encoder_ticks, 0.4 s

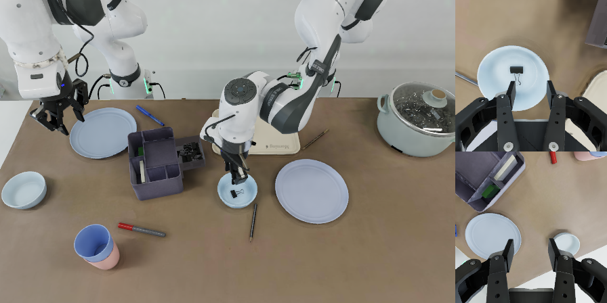R joints 14 -6 -11 -107 -4 101 -52, 529 -385 292, 1 -6 -100, 84 -53 4, 48. L joints -19 28 -25 -93 12 119 27, 551 11 80, 0 -2 -100, -94 -34 1, 47. Camera 1041 -33 886, -58 3 -81, 3 100 2
2210,1976,1928,836,1999,3193,1453,48,1834,2369,1765,990,2182,3404,2350,47

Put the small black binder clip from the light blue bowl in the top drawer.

2210,1976,1928,836,1999,3193,1453,49,1830,2443,1782,1030,2217,3424,2363,47
